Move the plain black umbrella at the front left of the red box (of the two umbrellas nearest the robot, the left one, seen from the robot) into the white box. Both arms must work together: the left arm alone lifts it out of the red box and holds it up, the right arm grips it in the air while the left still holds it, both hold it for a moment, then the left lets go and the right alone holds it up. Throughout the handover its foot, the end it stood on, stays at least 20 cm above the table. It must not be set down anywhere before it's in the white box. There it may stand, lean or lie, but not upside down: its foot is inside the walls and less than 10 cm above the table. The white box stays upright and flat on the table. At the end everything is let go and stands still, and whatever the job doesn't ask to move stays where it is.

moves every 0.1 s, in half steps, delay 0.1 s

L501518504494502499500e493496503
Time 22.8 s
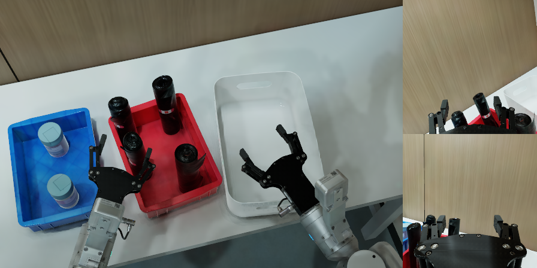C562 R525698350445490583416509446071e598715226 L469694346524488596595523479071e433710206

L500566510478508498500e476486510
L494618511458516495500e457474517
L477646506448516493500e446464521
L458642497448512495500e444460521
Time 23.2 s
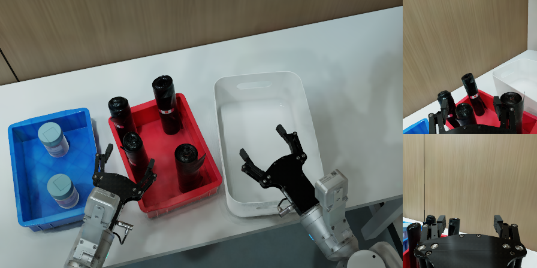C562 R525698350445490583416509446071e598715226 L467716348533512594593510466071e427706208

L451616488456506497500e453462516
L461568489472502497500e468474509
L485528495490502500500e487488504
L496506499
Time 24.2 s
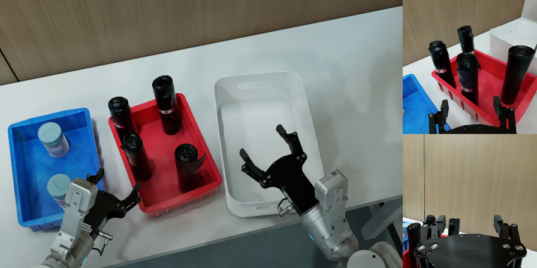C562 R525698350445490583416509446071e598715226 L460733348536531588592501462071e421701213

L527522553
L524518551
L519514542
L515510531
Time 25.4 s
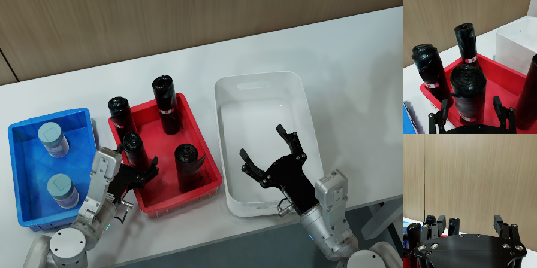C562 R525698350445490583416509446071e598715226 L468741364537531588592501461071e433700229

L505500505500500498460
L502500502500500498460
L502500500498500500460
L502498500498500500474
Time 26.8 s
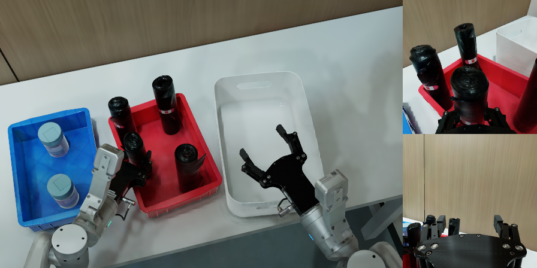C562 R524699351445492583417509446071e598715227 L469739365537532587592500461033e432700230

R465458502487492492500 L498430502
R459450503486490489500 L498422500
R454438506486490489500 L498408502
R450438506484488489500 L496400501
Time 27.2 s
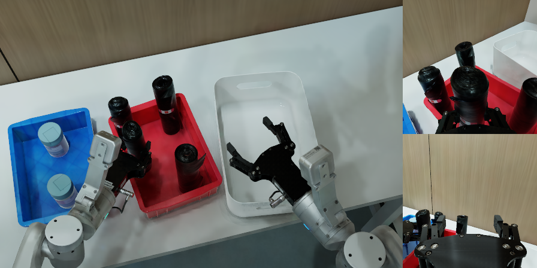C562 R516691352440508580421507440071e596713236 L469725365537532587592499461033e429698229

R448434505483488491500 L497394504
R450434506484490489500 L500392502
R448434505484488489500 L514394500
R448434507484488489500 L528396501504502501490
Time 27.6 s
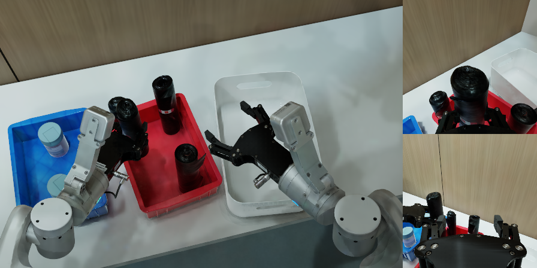C562 R506681352435525572427504432071e589708252 L470704365537532587592500461033e426694231

R450436508484490489500 L551406500502506498490
R448434507485490491500 L565414499502508498490
R463450506491492494500 L553442499502506500490
R479470503494494497500e502462539 L530470501
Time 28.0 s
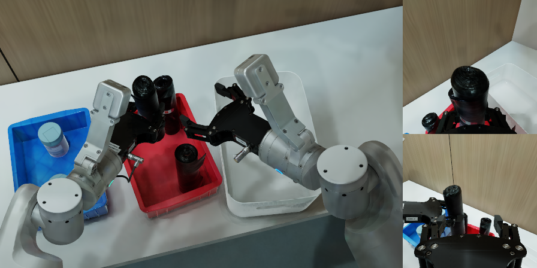C562 R497670354433537564431502427071e582699267 L481688364541531586590500457033e427692236

R488486500496496497500e521466530 L518486499502502500490
R497490506499500496500 L518490499
R495492503 L514490498
R495492503498500498500 L514490498500502500490
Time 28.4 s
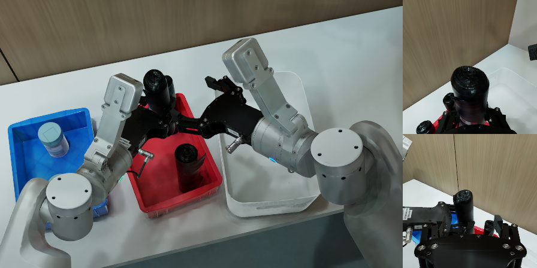C562 R495668354432540562433500426071e583693272 L484686364541531586590500456033e429691238

R494494501496498497500e517472519 L514490500
R495492503e517472519 L514492500
R499494506501500496500 L508496499
R500496502 L504498499
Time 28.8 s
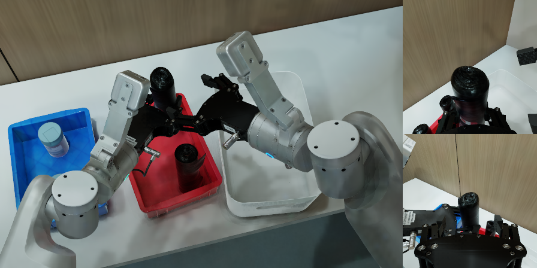C562 R494667354432542560433500425071e585690275 L487685364542531585590500456033e430691238

hold
hold
hold
R486506512
R474512524
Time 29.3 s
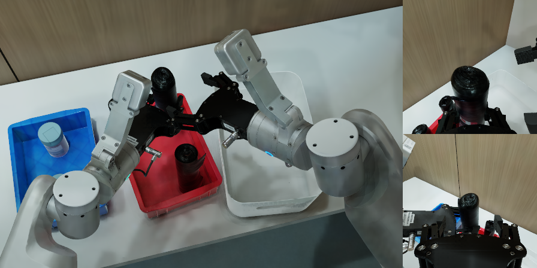C562 R493667355433542561433501426071e585688276 L487685364542531585590500456033e430691239

R467516525
R470516523e501476516
R474514520e508474515
R488510520
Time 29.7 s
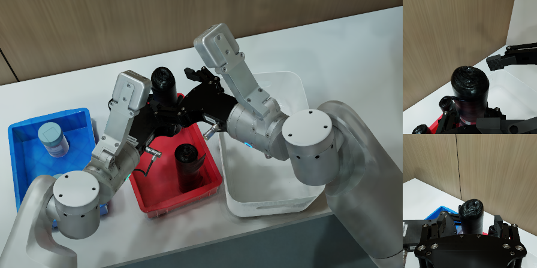C562 R487670360432542560434500425071e583685278 L487685364542531585590500456033e430691239

R487508514
R486506510
R488506508e507484509
R488506508e510480510
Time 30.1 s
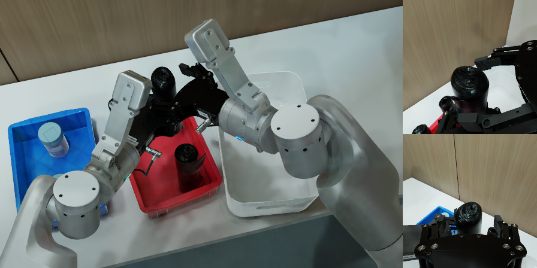C562 R484672362432542560434500425071e583682280 L487685364542531585590500456033e430691239

R496506513
R492506511
R495504505
R496502499500500500460
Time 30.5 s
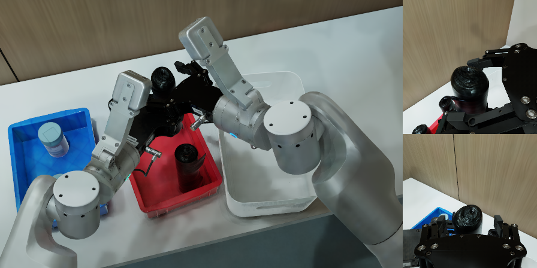C562 R483673364433542561433501425071e584680281 L487685364542531585590500456033e430691239

R498500500500500500460e506492503
R498500500500500500460e506492503
R502498502500500500475
R500498500500500500483
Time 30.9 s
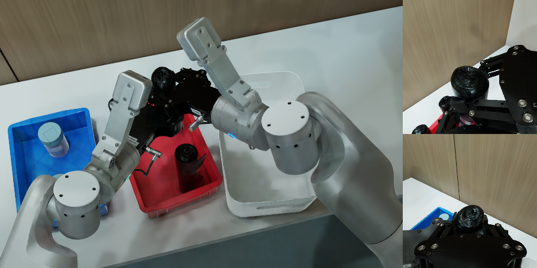C562 R483673364433542561433500425031e584680281 L487685364542531585590500456033e430691239

R500498500500500500484
R500500500500500502484
R500500500500500502484
hold
hold
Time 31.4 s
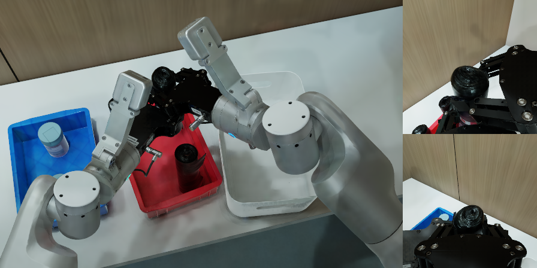C562 R483673364432542560433500425031e584680281 L487685364542531585590500456033e430691239

hold
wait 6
L498500500500502500539
L498500500500502500539
L498498500500500500529
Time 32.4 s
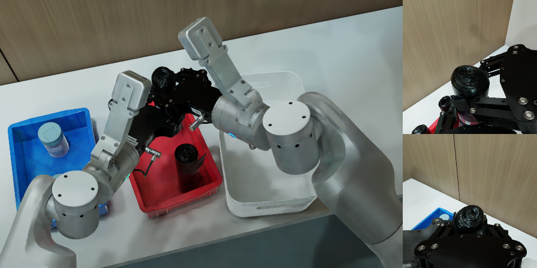C562 R483673364432542560433500425031e584680281 L486685364543531585589500455065e430691238

L500498498500500500510
L501498496
L499498494
L488492478
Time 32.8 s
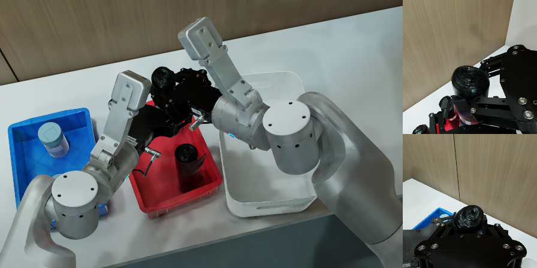C562 R483673364432542560433500425031e584680281 L487684363543531585589500455070e429691237

L478486462
L472478451
L472478449
L475480457
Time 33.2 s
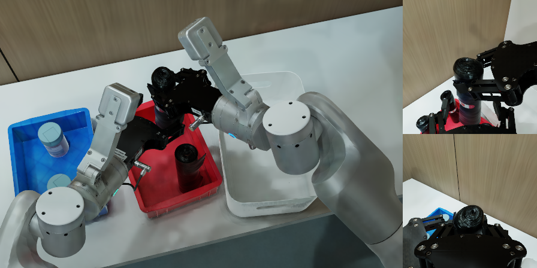C562 R483673364432542560433500425031e584680281 L482680354543531585589500455070e425692232

L482488473
L480476464
L472460449
L479470466
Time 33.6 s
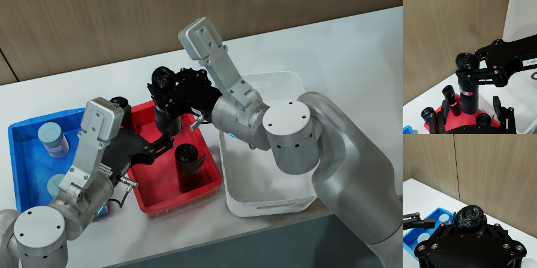C562 R483673364432542560433500425031e584680281 L478675346543531585589500455070e421693228

L491492490
hold
hold
hold
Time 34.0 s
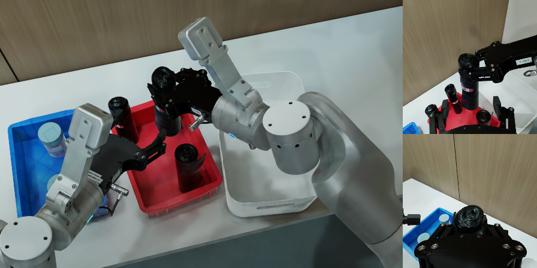C562 R483673364432542560433500425031e586680280 L477674345543531585589500455070e420693226

R528506503500504500490
R556514505500508500490
R572520508500510500490
R570520506500508500490
R570518508500508500490e556502481
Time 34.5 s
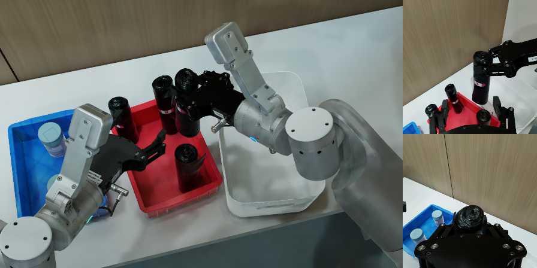C562 R495676365436542564429500429031e592682278 L477674345543531585589500455070e420693226

R544510503500506500490e540494491
R546516506500508498490
R556522503500508500490
R572526508500510500490
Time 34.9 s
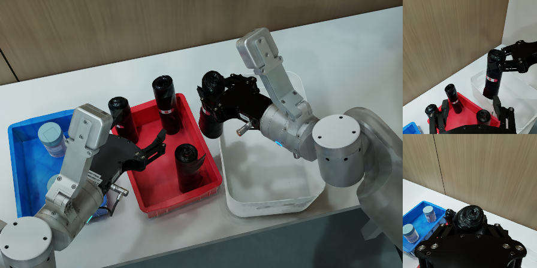C562 R506680366440542568425500433031e601683274 L477674345543531585589500455070e420693226

R546516504
R538524502500504500490
R548534504500506502490
R562546506498508500490
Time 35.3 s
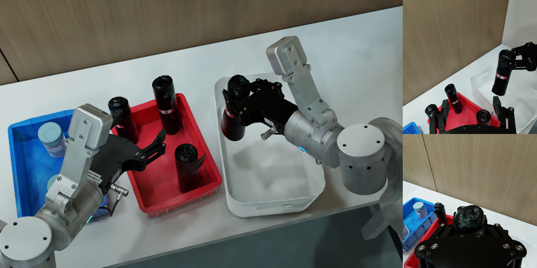C562 R518686367443542571422500437031e608685269 L477674345543531585589500455070e420693226

R540530503
R532536501500504500490
R534548502502506500490
R542564503500506498490
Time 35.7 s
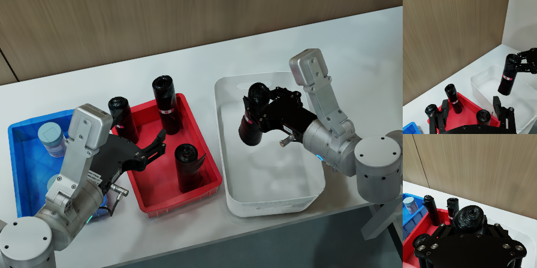C562 R526695368446542573420500440031e614686264 L477674345543531585589500455070e420693226

R524542500
R518548499498502500490
R516558501
R522576500498504500490
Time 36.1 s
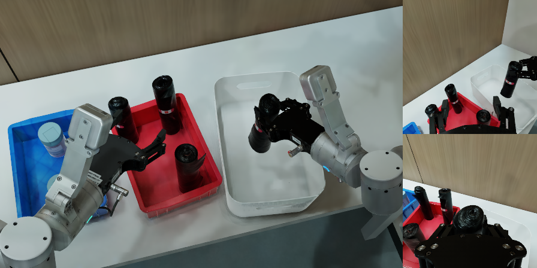C562 R529704368446541573419500441031e616688260 L477674345543531585589500455070e420693226

R514550500
R506552499
R502554500
R501560496
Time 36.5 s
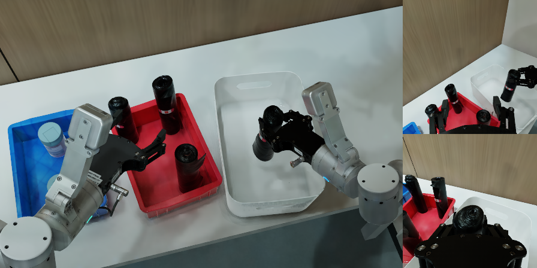C562 R531715369448542574418500442031e616690258 L477674345543531585589500455070e420693226

R498544498
R498530500
R498524498
R500522500
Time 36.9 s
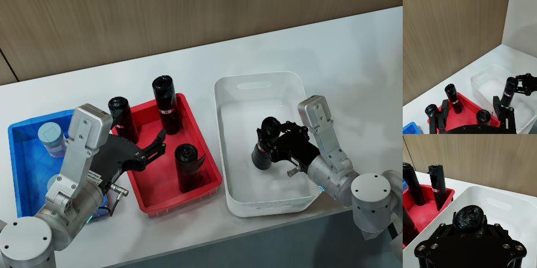C562 R532723369448542574418500442031e615692257 L477674345543531585589500455070e420693226

R498522500
R498518498
R498514498
R498514500
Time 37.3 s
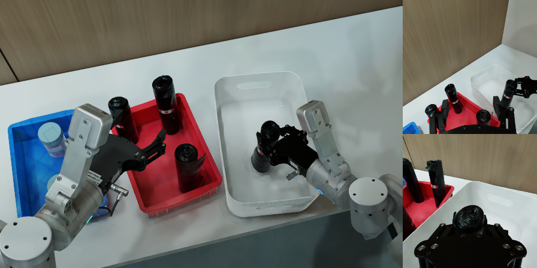C562 R532726369448542574418500442031e615692256 L477674345543531585589500455070e420693226

R498516500
R498512500
R498506498
hold
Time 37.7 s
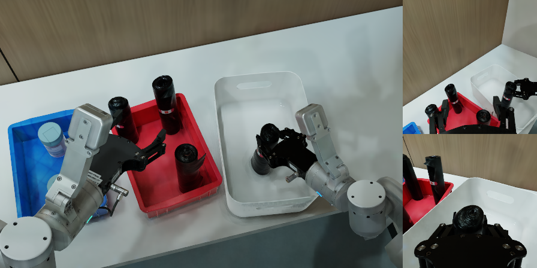C562 R532728369448542574418500442031e615693256 L477674345543531585589500455070e420693226

hold
hold
R498498500500500500540
R498498500500500500540
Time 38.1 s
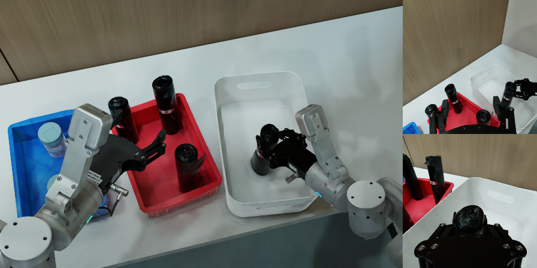C562 R531728368447542574418500442039e615693256 L477674345543531585589500455070e420693226

R500500498500500500532
R500500498500500500512
R503500496
R505498497
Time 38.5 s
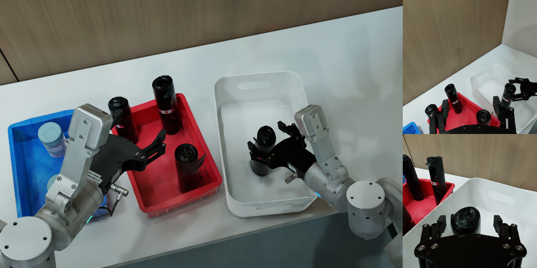C562 R531728368447542574419500442070e616693255 L477674345543531585589500455070e420693226

R515490482
R525484470
R533480461
R531478459
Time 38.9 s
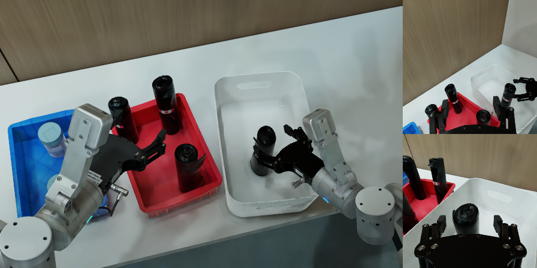C562 R535724363447542574418500442070e620691252 L477674345543531585589500455070e420693226

R526480464
R516488476
R521478469
R532462457
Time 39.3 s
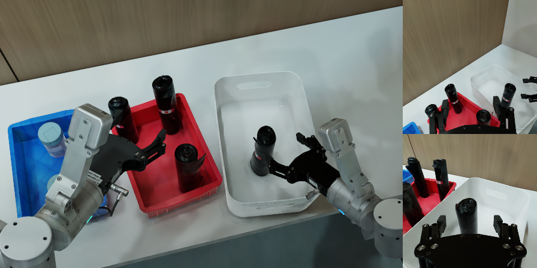C562 R539720356447542574418499442070e627687248 L477674345543531585589500455070e420693226

R523476471
R508496491
hold
hold
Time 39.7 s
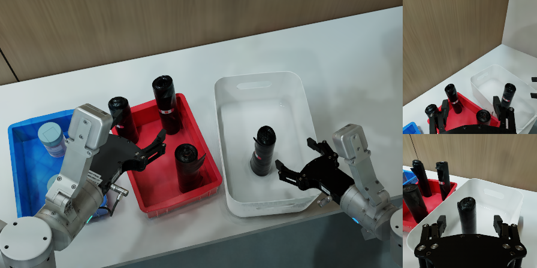C562 R542717353447542574418500442070e631684245 L477674345543531585589500455070e420693226

hold
hold
hold
hold
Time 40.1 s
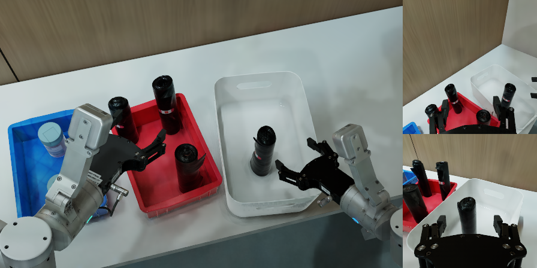C562 R542717353447542574418500442070e631684245 L477674345543531585589500455070e420693226

hold
hold
hold
hold
